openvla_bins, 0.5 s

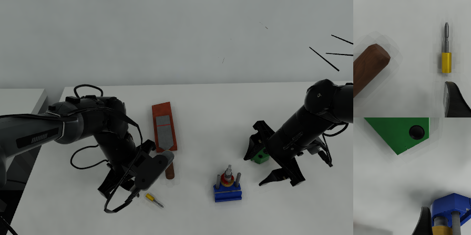R 178 113 587, -36 64 68, 38 77 -52, 57. L -82 152 585, 18 73 65, -60 61 -51, 22. Camera 580, -5 -67 -74

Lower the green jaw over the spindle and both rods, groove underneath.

134 123 137 158 147 66 149 128 128 128 128 128 128 58
